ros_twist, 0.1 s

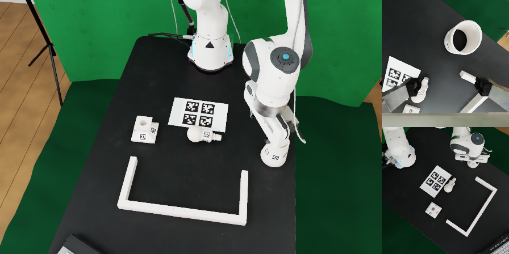R 408 187 156, 0 0 -100, 89 46 0, 79. Camera 961 39 941, -56 -7 -83, -12 99 0

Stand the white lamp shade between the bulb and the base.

twist: {linear: {x: 0.027, y: 0.182, z: -0.024}, angular: {x: 0.00, y: -0.06, z: 0.14}}
gripper: {position: 0.080}
